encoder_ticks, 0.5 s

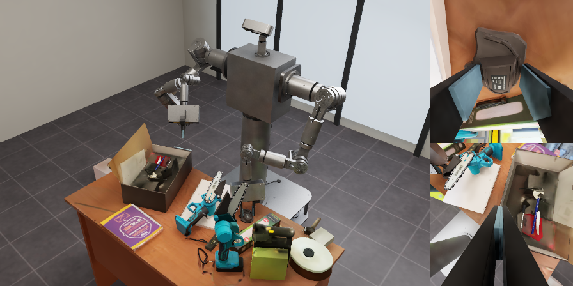R joints 146 -76 26 125 41 -100 -132, 374 -172 244, 43 36 -83, 64 -77 0, 0. L joints -107 -94 147 -89 5 107 76, 401 263 23, 20 23 -95, -76 65 0, 45. Camera 1501 1045 1330, -62 -55 -56, -67 75 0
3714,1181,2347,3473,2512,915,547,0,833,974,3725,1036,2109,3262,2912,45

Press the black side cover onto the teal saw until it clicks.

3714,1181,2347,3473,2512,915,547,0,835,973,3723,1035,2114,3262,2920,16
